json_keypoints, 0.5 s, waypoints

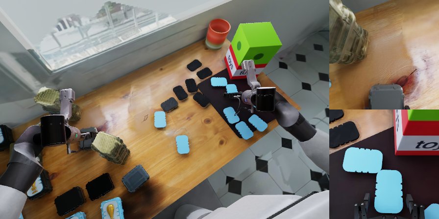R 408 -431 22, 52 -23 -82, -40 -91 0, 71. L 519 251 48, 23 -7 -97, -28 -96 0, 70. Camera 181 80 772, 37 -21 -90, -48 -88 1
{"right": {"points": [345.0, -403.2, 120.8, 426.0, -389.4, 22.3, 389.4, -472.2, 22.2]}, "left": {"points": [490.8, 260.1, 164.6, 505.8, 208.3, 48.4, 531.3, 294.7, 48.1]}}

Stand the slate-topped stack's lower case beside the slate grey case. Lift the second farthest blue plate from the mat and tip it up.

{"right": {"points": [345.2, -403.4, 120.5, 417.7, -408.6, 22.0, 398.2, -452.9, 21.9]}, "left": {"points": [491.4, 260.2, 165.4, 511.0, 223.5, 49.1, 527.7, 279.8, 49.0]}}
